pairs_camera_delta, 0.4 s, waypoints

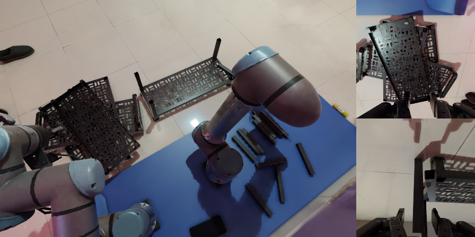R 393 -290 1056, -50 -45 74, -82 52 -23, 48. L -423 55 609, -25 0 97, -86 45 -22, 36. Camera 1003, 0 -40 -92

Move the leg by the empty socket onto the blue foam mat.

R: position x=-19 y=-11 z=+36 rotation rx=+0.3 ry=+0.4 rz=-0.2 grip=+1 | L: grip=+1
